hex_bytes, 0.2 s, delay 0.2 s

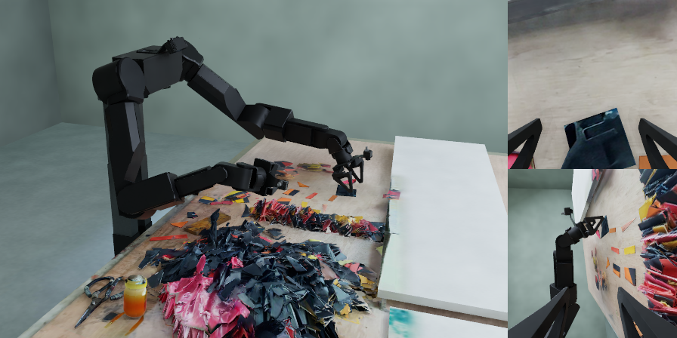R 76 652 1715, 67 27 69, -19 96 -19, 50. L 357 779 1976, 40 89 -22, -49 1 -87, 99. Camera 812, 0 34 94, 100 0 0

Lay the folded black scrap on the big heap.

8018088488017F88007EC7FF7FB82180279780E000
